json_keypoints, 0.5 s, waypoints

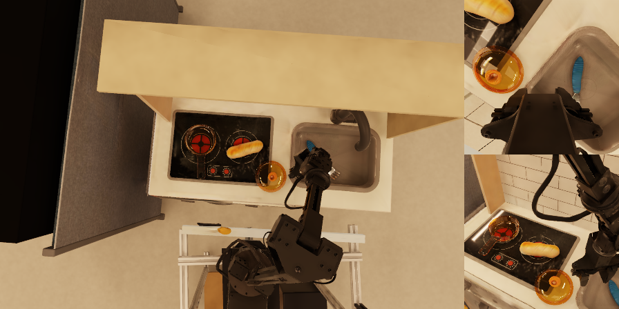R 248 -120 54, 1 6 -100, 64 -77 -4, 40. Camera 196 49 914, 8 1 -100, 7 -100 -1
{"arm": {"points": [246.9, -127.5, 173.9, 229.1, -97.4, 55.2, 267.8, -143.5, 53.0]}}

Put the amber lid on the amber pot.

{"arm": {"points": [215.2, -69.4, 173.1, 197.1, -33.1, 55.4, 240.4, -83.9, 52.0]}}
